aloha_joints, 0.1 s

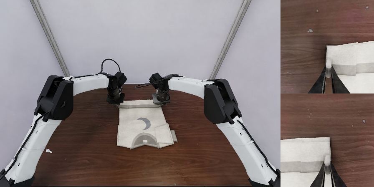R joints 34 146 126 -54 12 32, 484 -122 24, 35 -2 -94, 0 -100 2, 12. L joints -30 142 120 -53 -7 -24, 479 154 25, 29 -1 -96, -7 -100 -1, 12. Camera -79 6 575, 77 0 -63, 0 -100 0
[-0.520, 2.485, 2.097, -0.928, -0.130, -0.427, 0.13, 0.587, 2.545, 2.207, -0.941, 0.203, 0.554, 0.13]

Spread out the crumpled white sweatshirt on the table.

[-0.514, 2.474, 2.077, -0.848, -0.151, -0.423, 0.49, 0.588, 2.544, 2.203, -0.874, 0.220, 0.543, 0.50]
